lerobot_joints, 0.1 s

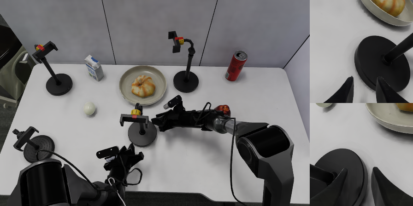R joints 23 124 -66 -81 -38 75, 384 8 54, 26 79 -55, 74 -53 -41, 22. L joints -65 106 -24 -68 -54 -16, 262 109 53, 83 -8 -55, 19 -89 42, 23. Camera -9 -4 846, 51 2 -86, 4 -100 -1
{"right_j1.pos": 23.3, "right_j2.pos": 124.4, "right_j3.pos": -65.7, "right_j4.pos": -80.6, "right_j5.pos": -38.1, "right_j6.pos": 75.0, "right_grip.pos": 22, "left_j1.pos": -65.5, "left_j2.pos": 106.4, "left_j3.pos": -24.5, "left_j4.pos": -67.9, "left_j5.pos": -53.5, "left_j6.pos": -15.6, "left_grip.pos": 23}

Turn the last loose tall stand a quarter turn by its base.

{"right_j1.pos": 25.3, "right_j2.pos": 128.4, "right_j3.pos": -67.8, "right_j4.pos": -75.2, "right_j5.pos": -36.8, "right_j6.pos": 71.3, "right_grip.pos": 22, "left_j1.pos": -60.1, "left_j2.pos": 112.4, "left_j3.pos": -27.5, "left_j4.pos": -59.4, "left_j5.pos": -53.6, "left_j6.pos": -19.5, "left_grip.pos": 22}
